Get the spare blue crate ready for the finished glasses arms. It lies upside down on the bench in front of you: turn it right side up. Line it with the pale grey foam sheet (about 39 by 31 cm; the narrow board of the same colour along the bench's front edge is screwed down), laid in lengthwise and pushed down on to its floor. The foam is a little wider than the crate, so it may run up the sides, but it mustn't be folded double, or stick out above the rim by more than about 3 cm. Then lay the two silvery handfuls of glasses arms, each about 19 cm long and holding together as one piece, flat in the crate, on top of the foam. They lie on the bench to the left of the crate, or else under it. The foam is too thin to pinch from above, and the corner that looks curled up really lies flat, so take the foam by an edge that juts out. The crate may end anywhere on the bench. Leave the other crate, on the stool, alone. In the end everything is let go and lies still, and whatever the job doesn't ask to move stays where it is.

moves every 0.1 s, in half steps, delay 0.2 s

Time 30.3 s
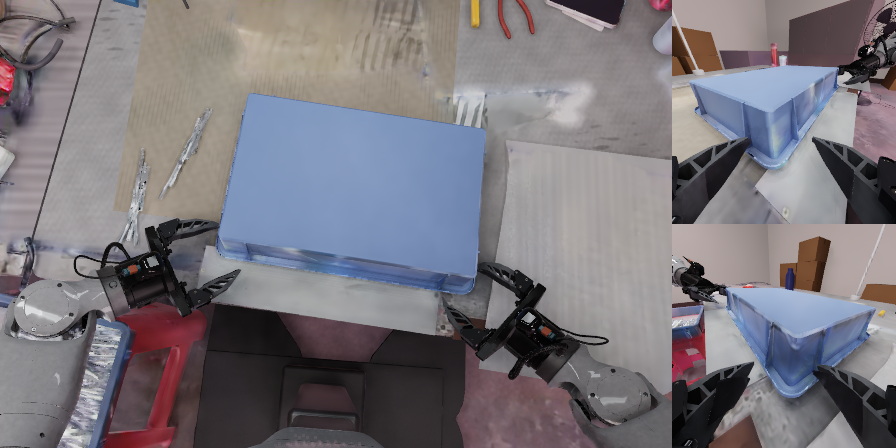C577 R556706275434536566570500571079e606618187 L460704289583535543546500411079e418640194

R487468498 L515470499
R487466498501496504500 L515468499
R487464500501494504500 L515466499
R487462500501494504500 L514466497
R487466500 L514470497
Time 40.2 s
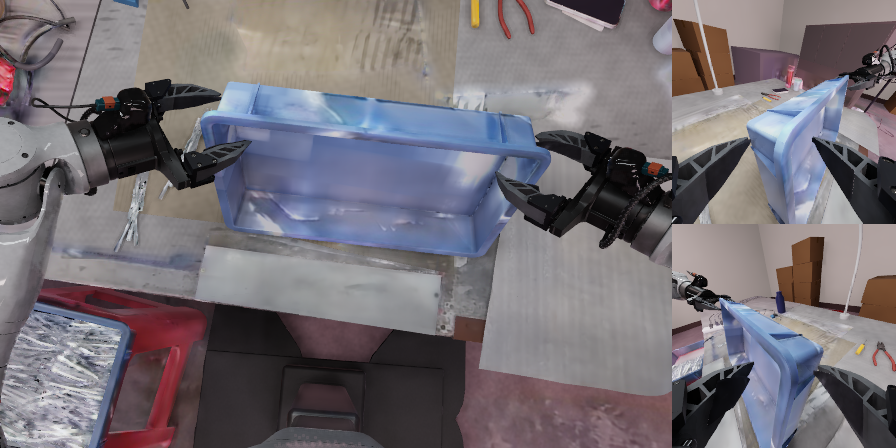C577 R562657312430540559569516571080e621589208 L470655324581539544553485416079e406637217

R496502525496504506500 L515502518494498496500
R495502529495504504500 L516502522494498496500
R496502527495504504500 L516502522494498496500
R496500518 L515500512496500495500
R495500516499502504500 L515500512496500495500
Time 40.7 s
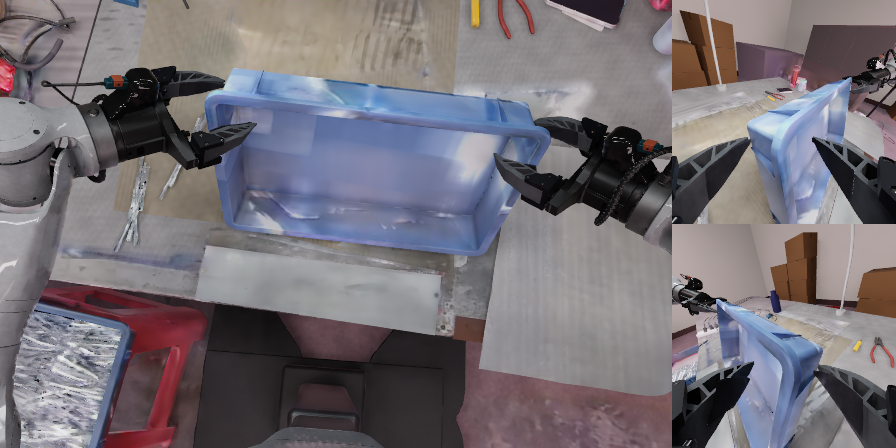C577 R562658319431541560571521567080e619597210 L471657330580540545555480419079e408639223

R496502518497502505500 L513502515496498495500
R496502520497504503500 L513502515497498497500
R496502518497504503500 L515502512497500497500
R495502516 L515502512497500497500
R495502516497502505500 L514502510497500497500
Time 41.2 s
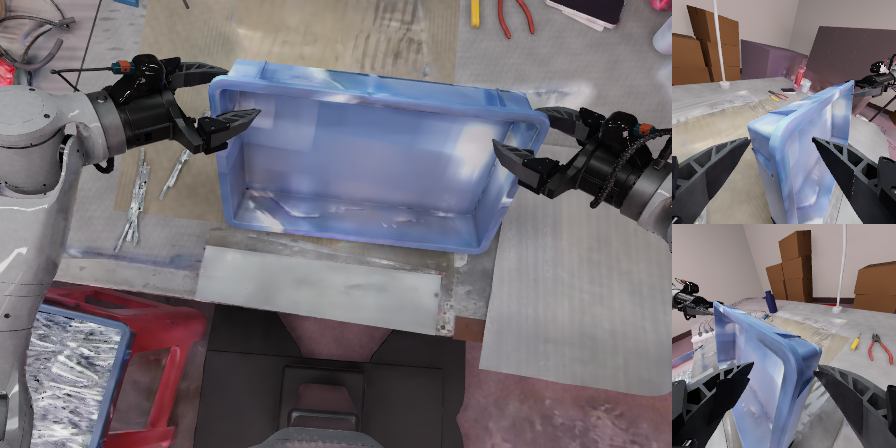C577 R563659323433541561573524564080e618602211 L471658335579541546558477422079e410640226

R496500512 L513500506497500497500
R495500510 L512500504
R495500510499500503500 L512500504499500496500
R495500510497502503500 L513500506
R494500508 L512498504497500497500
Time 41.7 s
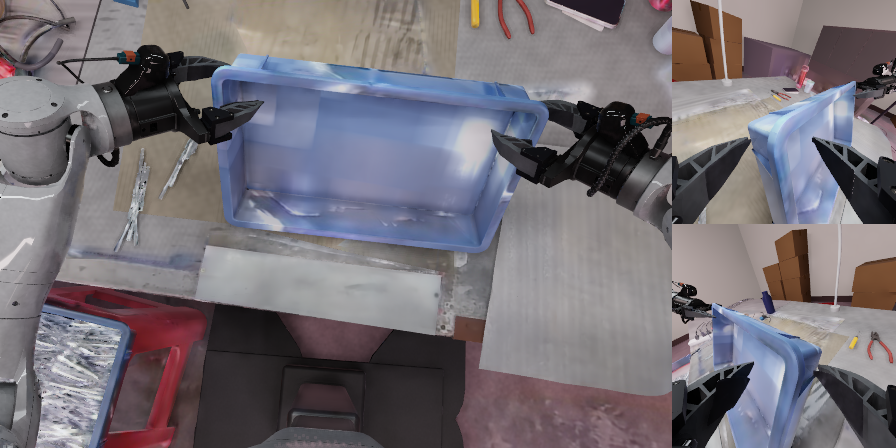C577 R563661326433542562574526562080e617606213 L472659338578542547559475423079e411640229

R494500508 L512498504
R494500508499500503500 L512498504
R494500508 L512498504499500496500
R494500508499502503500 L512498504
R494500508 L512498504499500496500
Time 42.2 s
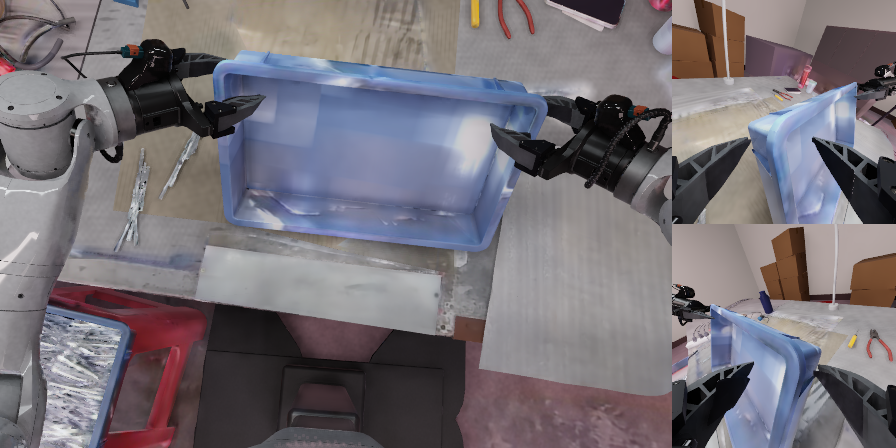C577 R563662329434542562574527561080e616608215 L472660340577542547560473425079e412641231

R494500508499502504500 L512498504
R495500510 L513498506499502496500
R495500510497500503500 L513498506499502496500
R494498508 L512496504499500496500
R495496504 L511496501
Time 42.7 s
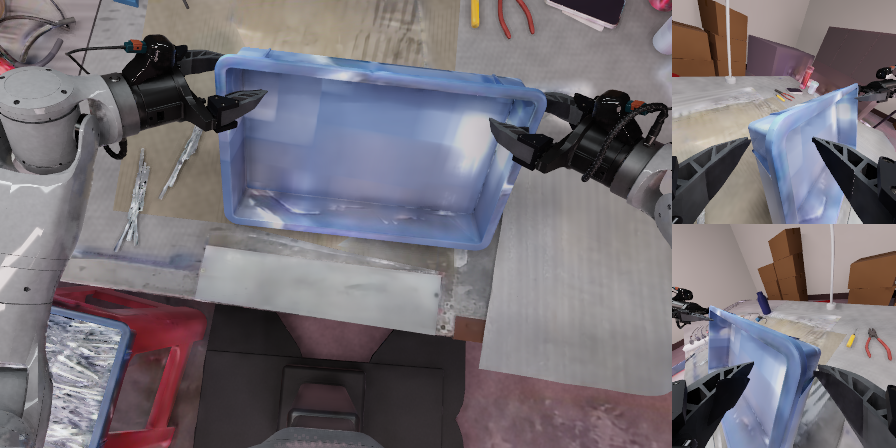C577 R563662331435543562575529559080e615610216 L472661342577542547561472426079e413641233

R494496500 L511494496
R494496500 L511494496
R494496500 L509494497
R494496500 L509494497
R494496500 L509494495
R494496500 L509494495
R493496498 L509494497
R493498498 L509494497
R493498498 L509494495
R493498498 L509494495
R493498498 L509494497
R493498498 L509494497
R494504508499502504500 L510502505497500497500
R496510518496504506500 L511508515494498496500
R496514525493506504500 L513512521494498496500
R496516525495506504500 L515514520494496496500
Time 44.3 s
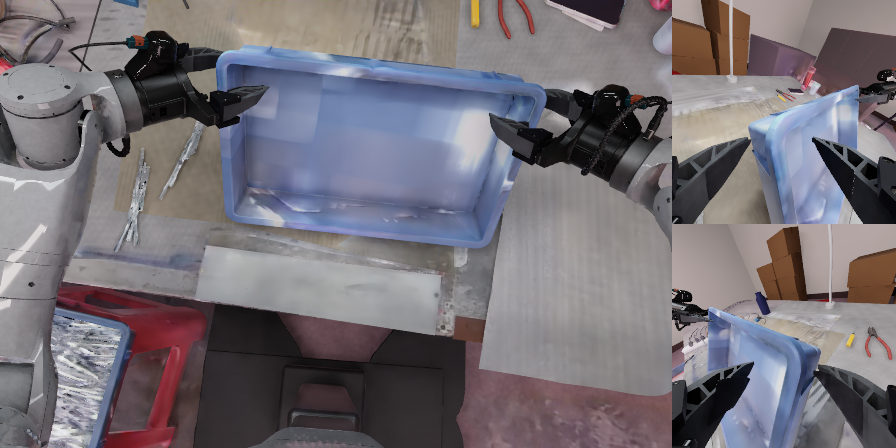C577 R563663333435542563576530558080e614611218 L473662344577543548562470428079e414641234

R495516523495504504500 L515514520494496496500
R496518520495504504500 L515514518494498496500
R496520520495504504500 L515516518494498496500
R496520520493506504500 L515518518492496496500
R496522520493506504500 L514518516492496496500
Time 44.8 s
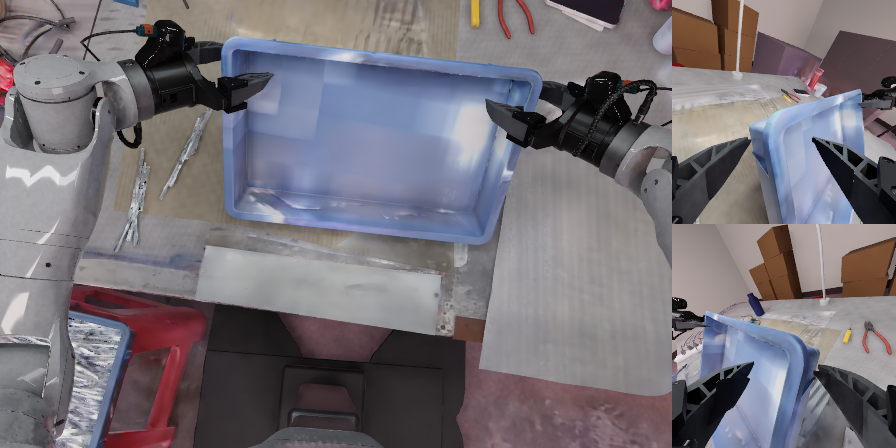C577 R564667340437543565578535552080e610616223 L474666351575543550565465433079e418642239

R496520518494504506500 L514516516494496496500
R495522516493504504500 L513518515494496496500
R494526515493506504500 L515522512492496496500
R494528515493506504500 L515524512492496494500
R496528514493506504500 L515524512492496494500
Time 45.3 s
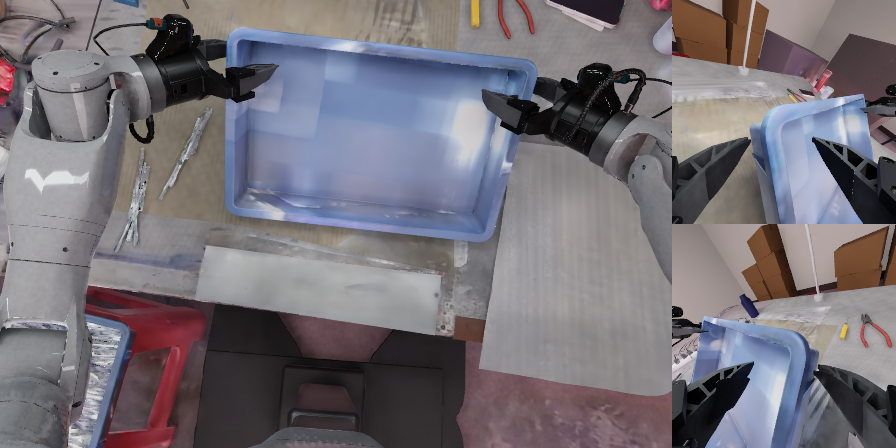C577 R564672345439545566579540546080e607620227 L474672356573545552568460439079e422643243

R496524512494506506500 L514520510494496496500
R494526508494506506500 L513520506494496496500
R494530506493506504500 L512524504494494494500e508502504
R493532504493506504500 L512526504494494494500
R495532504492506507500 L511526501492496496500
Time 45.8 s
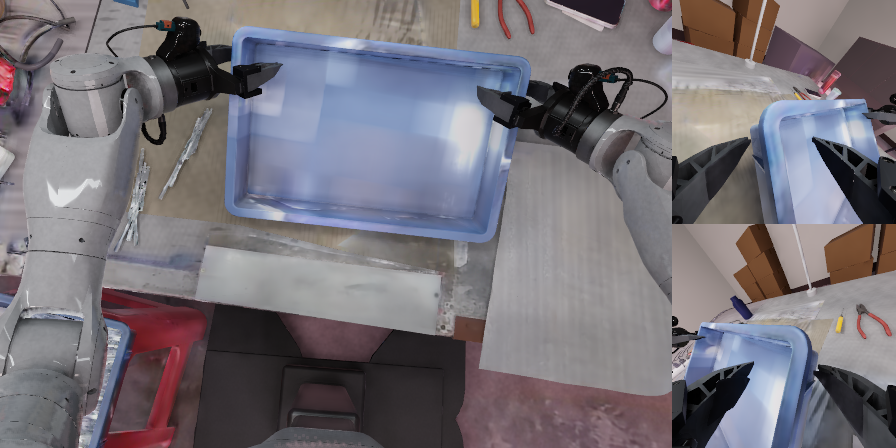C577 R564679348442546567580545539080e603623230 L475678359571546554571454446079e426643245

R495530504494506506500 L513524502492496496500
R496530499493506504500 L513522500494496494500
R495532497493506504500 L512524498494494494500
R492534496494506506500 L509526497494494494500
R494536494494508506500 L511528494494494494500
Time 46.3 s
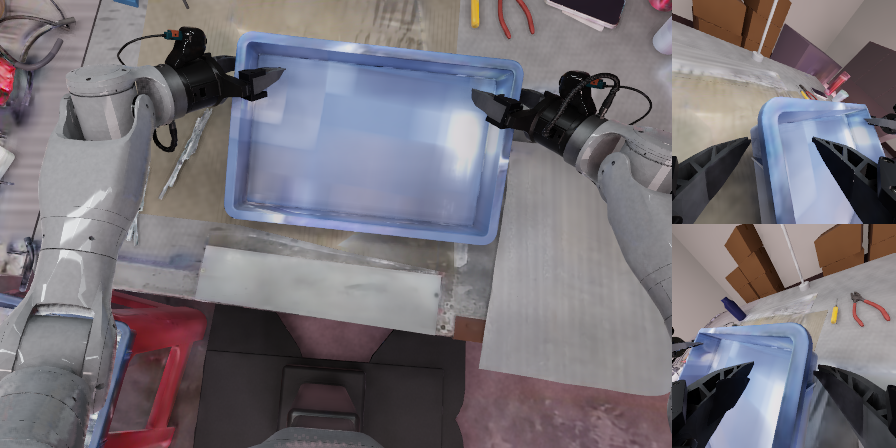C577 R564686349444547568581550531080e600626232 L475685360568548555573450453079e428644245

R494534494493506504500 L509526497494494494500
R493534492493506504500 L511524494494496494500
R493532492494506506500 L508524493494496494500
R492534490494506506500 L508524493496494493500
R492534490493506504500 L510526492496494493500
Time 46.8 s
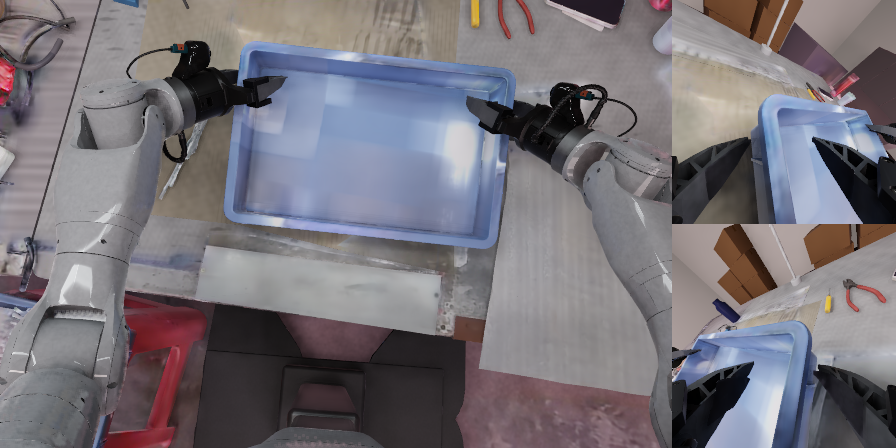C577 R564693349447548570581554524080e597629232 L475693359567550555574446460079e431645245

R494534489491506505500 L510526492494494494500
R494532489494504506500 L510524492494494494500
R494534489494504506500 L509524491496494493500
R494534487493506504500 L509526489496496493500
R493536485493506504500 L509526489494496494500
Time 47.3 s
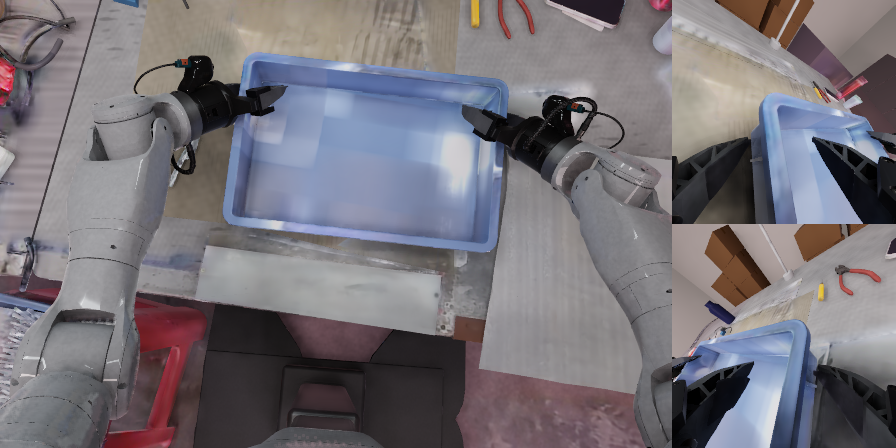C577 R564700347449550570579558517080e595631233 L475700358565550557575442467079e434646244

R493534485494506506500 L509524491494494494500
R504520488495502504500 L498508494496496495500
R516506491 L487494498
R525500492 L480490503
R531494492e508498487 L475488502
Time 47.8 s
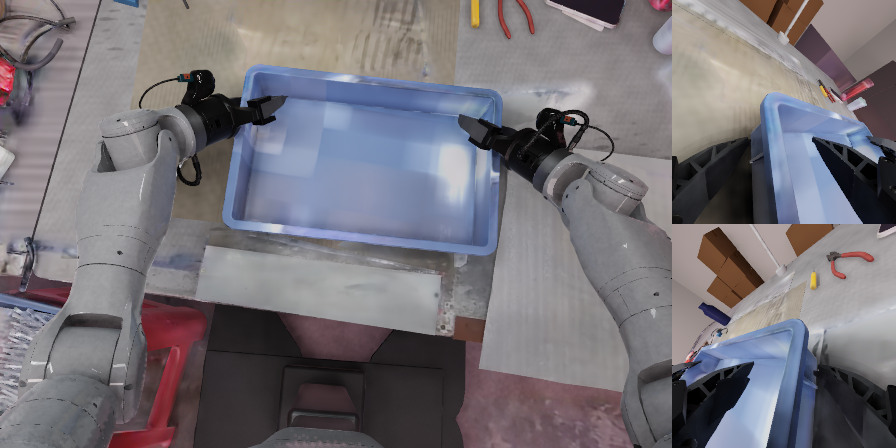C577 R564705345449550570578562513080e594633232 L474704356564551557574439471079e434647243

R532490489e511498482 L472484499
R532488487 L473480496
R529492486 L475484496
R527488485 L479482492
R523486482 L478480491
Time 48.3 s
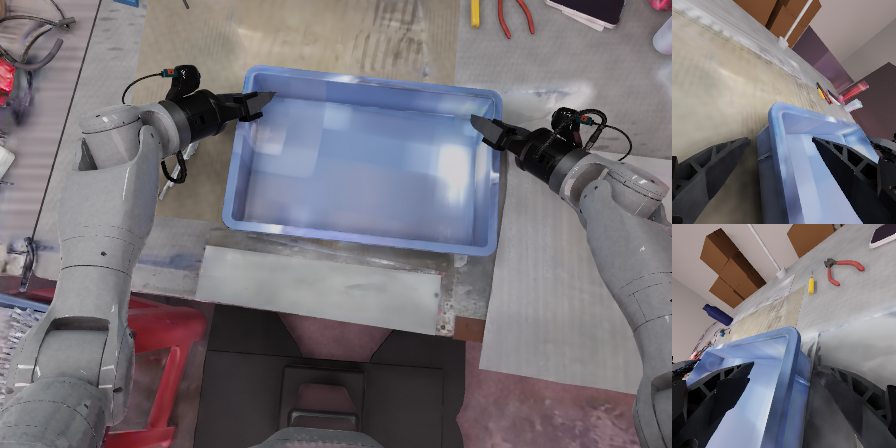C577 R569701344448550570578562513079e596631229 L469700356565550557573439471079e431647241

R525486481 L478478491
R523486482 L478478491
R523486482 L477478489
R522488484 L480482492
R523492482498506501493 L478488491504502505500
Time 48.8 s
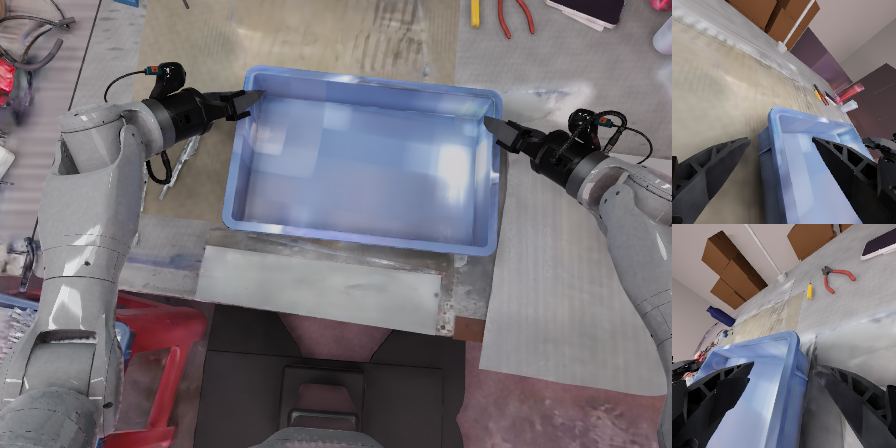C577 R572695340448550570578562513079e600629225 L466694353565550557573438471079e428646238

R525492479499508504493 L475492487504506507500e464490487
R525492475499508504500 L472496484505506509500e460488486
R526492477499510503500 L473496484505506509500
R526492477499510503500 L477496482505506509500
R523492475497508505500 L476494485505506509500
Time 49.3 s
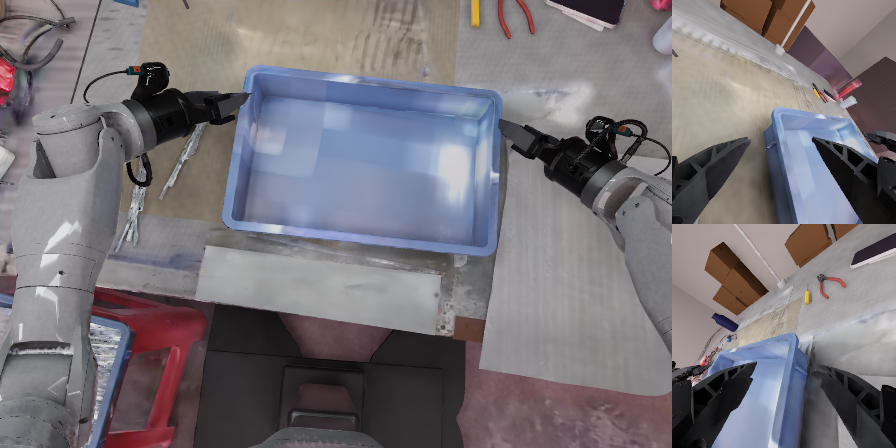C577 R576691337450547572576565510073e603627219 L461692350565551557575443466079e423645235

R523496480497506503500 L481496487504506507500
R523496480499508503492 L479496488504506507500
R525492479499510504492 L476494485505506509500
R523492475497508503500 L473494484505506509500
R526492477497508503500 L473494484505506509500
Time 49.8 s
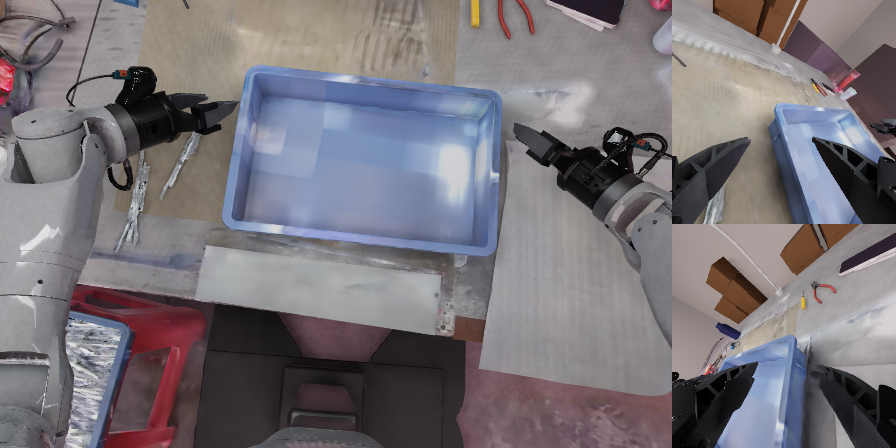C577 R579686332452544576572569506066e606624212 L456690346565553555576450459079e416643232

R524490477499508504500 L472494486505506509500
R525492475499508504500 L474492485507506508500
R521496480497508503500 L477494489504506507500
R521496480497508503493 L477494489504506507480e474484492
R522492478499508503493 L475492487505506509480
